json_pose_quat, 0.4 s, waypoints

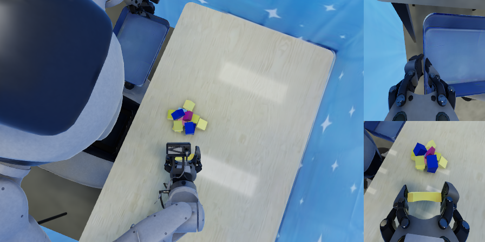R 283 10 65, -31 71 -63, 92 39 0, 85. L -36 428 -26, 53 -11 -84, 0 -99 13, 2. Camera 308 -59 1103, -6 15 -99, 92 39 0
{"right": {"position": [0.283, 0.010, 0.065], "rotation": [0.359, -0.498, -0.754, -0.234], "gripper": 0.085}, "left": {"position": [-0.036, 0.428, -0.026], "rotation": [0.061, 0.960, 0.018, 0.274], "gripper": 0.002}}

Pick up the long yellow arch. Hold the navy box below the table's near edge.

{"right": {"position": [0.280, 0.027, 0.047], "rotation": [0.358, -0.485, -0.765, -0.227], "gripper": 0.044}, "left": {"position": [-0.018, 0.418, -0.065], "rotation": [0.066, 0.960, 0.017, 0.273], "gripper": 0.000}}
